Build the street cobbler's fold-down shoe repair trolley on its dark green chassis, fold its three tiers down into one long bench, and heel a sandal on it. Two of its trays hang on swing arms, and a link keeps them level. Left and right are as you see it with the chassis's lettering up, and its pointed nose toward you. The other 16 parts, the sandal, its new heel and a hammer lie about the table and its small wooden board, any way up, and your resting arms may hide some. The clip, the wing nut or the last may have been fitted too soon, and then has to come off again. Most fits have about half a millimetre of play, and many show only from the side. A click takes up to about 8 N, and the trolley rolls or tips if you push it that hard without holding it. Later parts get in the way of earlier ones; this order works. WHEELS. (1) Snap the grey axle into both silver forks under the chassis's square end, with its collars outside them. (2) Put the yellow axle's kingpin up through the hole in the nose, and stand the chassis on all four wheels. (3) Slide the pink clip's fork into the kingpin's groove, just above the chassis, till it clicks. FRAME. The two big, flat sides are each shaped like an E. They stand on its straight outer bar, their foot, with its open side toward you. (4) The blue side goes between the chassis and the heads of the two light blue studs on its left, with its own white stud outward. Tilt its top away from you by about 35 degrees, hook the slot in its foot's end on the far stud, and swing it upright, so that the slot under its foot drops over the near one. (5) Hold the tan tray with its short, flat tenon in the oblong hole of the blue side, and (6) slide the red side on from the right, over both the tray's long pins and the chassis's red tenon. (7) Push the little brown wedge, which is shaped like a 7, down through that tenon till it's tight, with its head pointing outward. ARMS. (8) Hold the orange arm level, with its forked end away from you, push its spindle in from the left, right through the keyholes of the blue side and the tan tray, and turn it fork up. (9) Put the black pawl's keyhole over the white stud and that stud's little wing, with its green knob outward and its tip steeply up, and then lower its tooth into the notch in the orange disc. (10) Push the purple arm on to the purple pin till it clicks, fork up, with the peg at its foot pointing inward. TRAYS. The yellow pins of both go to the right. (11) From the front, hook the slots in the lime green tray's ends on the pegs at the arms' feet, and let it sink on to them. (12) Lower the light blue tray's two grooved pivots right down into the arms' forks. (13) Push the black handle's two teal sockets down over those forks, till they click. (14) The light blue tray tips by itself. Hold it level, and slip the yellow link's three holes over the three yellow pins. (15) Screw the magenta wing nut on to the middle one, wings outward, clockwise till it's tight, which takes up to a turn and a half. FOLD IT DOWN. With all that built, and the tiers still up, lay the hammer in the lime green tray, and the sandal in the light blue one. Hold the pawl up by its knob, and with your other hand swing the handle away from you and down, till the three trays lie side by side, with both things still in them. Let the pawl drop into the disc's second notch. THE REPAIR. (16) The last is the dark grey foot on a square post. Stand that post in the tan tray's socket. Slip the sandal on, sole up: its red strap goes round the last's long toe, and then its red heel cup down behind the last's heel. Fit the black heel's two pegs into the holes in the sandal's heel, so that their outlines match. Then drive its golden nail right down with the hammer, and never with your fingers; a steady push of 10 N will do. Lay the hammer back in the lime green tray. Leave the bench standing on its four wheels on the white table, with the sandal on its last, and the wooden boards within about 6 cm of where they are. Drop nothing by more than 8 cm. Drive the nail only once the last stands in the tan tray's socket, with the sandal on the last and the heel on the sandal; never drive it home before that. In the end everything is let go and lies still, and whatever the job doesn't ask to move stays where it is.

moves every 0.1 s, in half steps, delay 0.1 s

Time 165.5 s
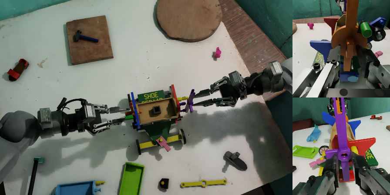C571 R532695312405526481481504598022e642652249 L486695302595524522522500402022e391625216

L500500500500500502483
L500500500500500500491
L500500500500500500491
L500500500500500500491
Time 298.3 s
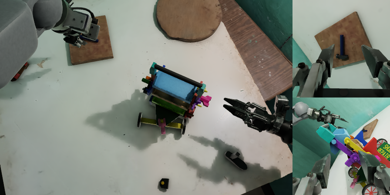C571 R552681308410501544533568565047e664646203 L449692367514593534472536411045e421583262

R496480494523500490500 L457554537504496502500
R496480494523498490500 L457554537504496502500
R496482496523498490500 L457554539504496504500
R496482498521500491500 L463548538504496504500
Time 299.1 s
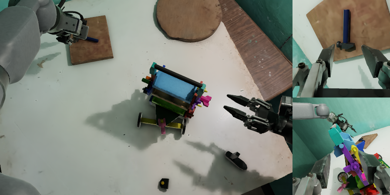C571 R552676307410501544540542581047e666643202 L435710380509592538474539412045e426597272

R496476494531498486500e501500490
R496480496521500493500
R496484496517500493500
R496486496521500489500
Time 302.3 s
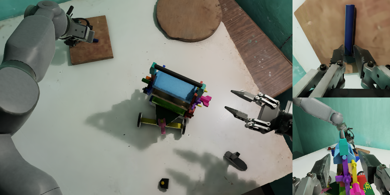C571 R551668305410500544544499590047e667640200 L436725387508591541474541413018e433610278

L500508504
L500504502
hold
L500504498500498500483
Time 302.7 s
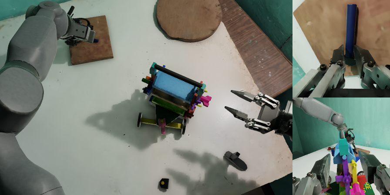C571 R551668305410500544544499590047e667640200 L436726388508591541474541413017e435612279

L500504498500500500483
L500502498500500500488
L498502498500500500488
L498502498500500500488
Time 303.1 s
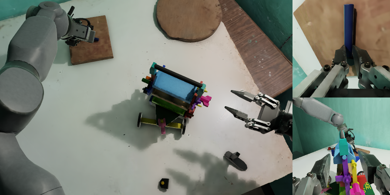C571 R551668305410500544544499590047e667640200 L437726388508591541474542413013e434611279

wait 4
L498492498
L498482498
L501452488
L504424478506500498490
L509412451510502497490
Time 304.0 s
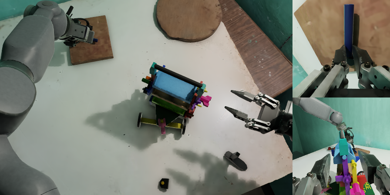C571 R551668305410500544544499590048e667640200 L436722385507591541474542413013e431606276

L517422421512504495490
L526428408511504493490
L531428404511506493490
L534426408515506493490
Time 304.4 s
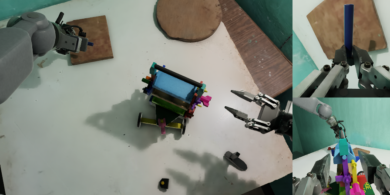C571 R551668305410500544544499590048e667640200 L436708372509588547475548416013e418592262

L537432406515504491490
L544452417513504491490
L547466433515506493490e450516414
L544474437514506495490e455528421
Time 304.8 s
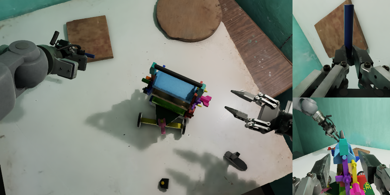C571 R551668305410500544544499590048e667640200 L442696353515581556475558423013e403587239

L531482460508502495490
L535482462508502495490
L535480456512502495490
L546484439513504493490
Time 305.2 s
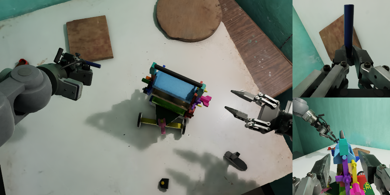C571 R551668305410500544544499590048e667640200 L447693345517577561475563427013e397591229

L533486462508502495490
L537488464510502495490
L539490459514502497490
L554496442513504493490
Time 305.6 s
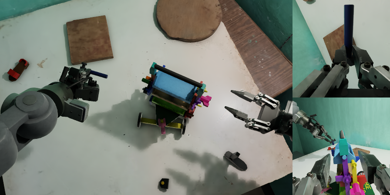C571 R551668305410500544544499590048e667640200 L455691334521571567476570433013e392602215

L539492463508504495490
L540494469511502493490
L543494463514502495490
L560500448513502491490
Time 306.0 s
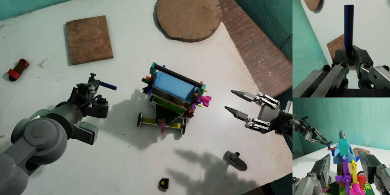C571 R551668305410500544544499590048e667640200 L463692325524565572476576440013e390621203

L538494469508502495490
L540502469508502495490
L544502467514502495490
L560514450513504493490
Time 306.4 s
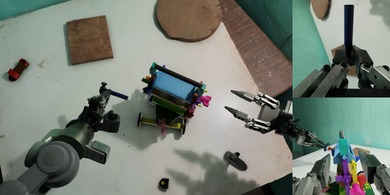C571 R551668305410500544544499590048e667640200 L471691318528558577478582447013e391633194

L538512467506502496490
L542516473504502496490
L552516479512502497490
L566524468512504495490e523568484
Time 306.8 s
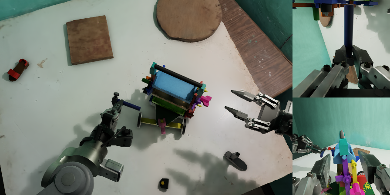C571 R551668305410500544544499590048e667640200 L481694311530551580480586453013e393637191

L546518479506504494490e524562476
L543520489504502494490
L550524497510502497490
L561536492508502495490
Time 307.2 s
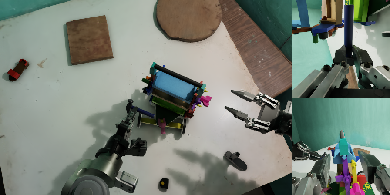C571 R551668305410500544544499590048e667640200 L492698308534544583481590460013e397649188

L538526495e542568477
L530522498504500498490e540558473
L528520500506500498490
L528522498
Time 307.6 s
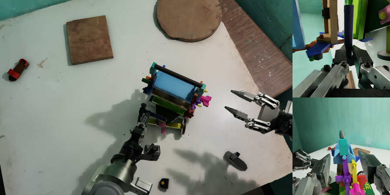C571 R551668305410500544544499590048e667640200 L501703306535540585482592464013e405663184

L522516500502500498490
L516512501504500498490e530530478
L512512501e530528474
L508512501
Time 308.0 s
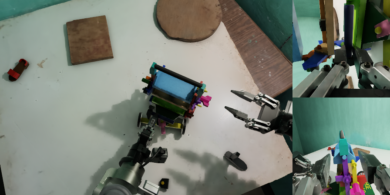C571 R551668305410500544544499590048e667640200 L506705305537537585483593467013e410669182

L508510503502500500490
L510508503
L510510501502500498490e521518485
L506506502e521516481
